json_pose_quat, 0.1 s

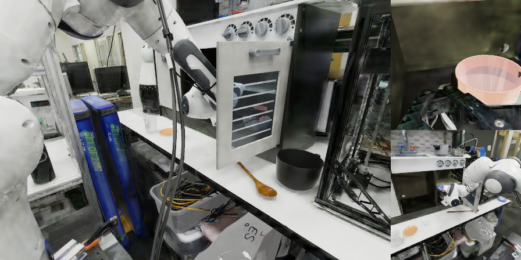R 828 25 159, 91 -35 -20, -36 -93 0, 73. Camera 63 -335 384, 67 65 -35, 69 -73 -3
{"arm": {"position": [0.828, 0.025, 0.159], "rotation": [0.116, 0.762, -0.140, 0.621], "gripper": 0.073}}

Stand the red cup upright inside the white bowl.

{"arm": {"position": [0.828, 0.024, 0.156], "rotation": [0.109, 0.768, -0.129, 0.618], "gripper": 0.033}}
